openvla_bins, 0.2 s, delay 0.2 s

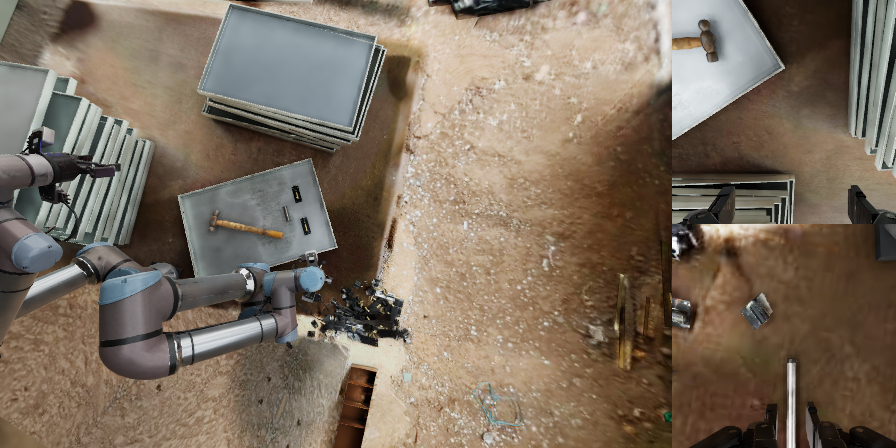R -77 215 1160, 0 13 99, -95 -32 4, 26. L -695 -185 832, 13 -31 94, -96 -29 4, 88. Camera 1211, 0 -13 -99

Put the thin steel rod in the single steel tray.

128 128 129 128 128 128 75 128 128 128 128 128 128 255
